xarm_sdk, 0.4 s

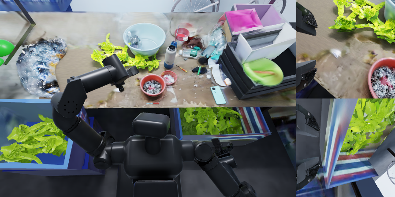R 139 -627 -210, 54 -59 -61, -2 -73 68, 49. L 460 213 217, 45 19 -87, -73 -48 -48, 59. Camera -143 39 1073, 49 -3 -87, -3 -100 2
right.set_servo_cartesian([138.8, -626.7, -209.7, 131.6, -23.8, 22.8])
right.set_gripper_position(501)
left.set_servo_cartesian([459.9, 213.5, 217.0, -151.2, -4.6, -59.2])
left.set_gripper_position(606)

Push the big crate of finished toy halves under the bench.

right.set_servo_cartesian([128.9, -624.9, -203.2, 131.7, -23.4, 22.6])
right.set_gripper_position(512)
left.set_servo_cartesian([459.9, 213.4, 217.0, -151.2, -4.5, -59.2])
left.set_gripper_position(603)
